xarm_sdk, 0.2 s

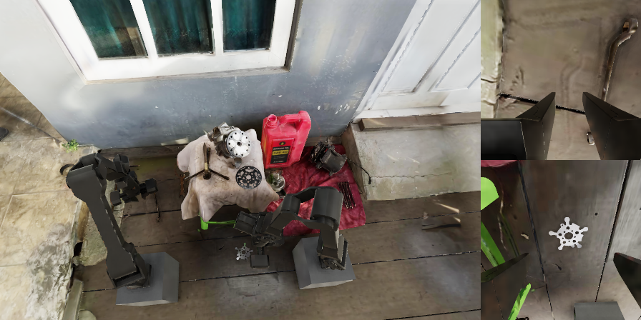R 87 -68 -202, 0 23 -97, -100 5 1, 85. L 341 396 -257, -3 -1 -100, 27 -96 1, 27. Camera -126 -22 762, 52 -3 -85, -9 -100 -2
right.set_servo_cartesian([87.5, -68.3, -201.5, 179.4, 13.2, -93.1])
right.set_gripper_position(843)
left.set_servo_cartesian([340.5, 395.7, -256.7, 179.6, 1.8, 15.6])
left.set_gripper_position(269)

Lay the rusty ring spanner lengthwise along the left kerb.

right.set_servo_cartesian([87.4, -68.4, -201.5, 179.4, 13.2, -93.1])
right.set_gripper_position(850)
left.set_servo_cartesian([334.5, 348.7, -258.9, 179.3, 1.9, 15.1])
left.set_gripper_position(276)
